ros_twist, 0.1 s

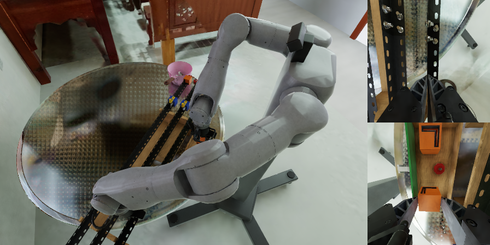R 286 79 73, -1 -9 -100, 100 -1 -1, 40. L 389 527 103, -1 -6 -100, -100 -2 1, 2. Camera 120 640 940, 26 -56 -78, -91 -42 0

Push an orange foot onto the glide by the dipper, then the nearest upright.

right_twist: {linear: {x: 0.028, y: -0.089, z: 0.167}, angular: {x: 0.25, y: 0.17, z: -0.55}}
right_gripper: {position: 0.000}
left_twist: {linear: {x: 0.000, y: 0.000, z: 0.000}, angular: {x: 0.00, y: 0.00, z: 0.00}}
left_gripper: {position: 0.000}
